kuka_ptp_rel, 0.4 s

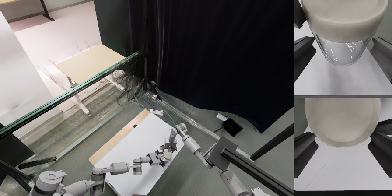R joints 157 -88 -132 -27 46 83 -149, 528 -147 102, 0 1 -100, -6 100 1, 69. L joints 49 106 -21 -31 -14 10 -29, 483 -125 63, 38 -66 -65, -87 -49 0, 74. Camera -77 36 1459, 67 3 -74, 8 -100 3

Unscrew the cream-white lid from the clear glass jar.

R: PTP_REL {A1 0.42, A2 0.16, A3 -0.33, A4 -0.98, A5 0.44, A6 1.15, A7 -3.04}
R: GRIP(30.7)
L: PTP_REL {A1 0.00, A2 0.00, A3 0.01, A4 0.00, A5 0.01, A6 0.00, A7 -0.06}
L: GRIP(68.5)
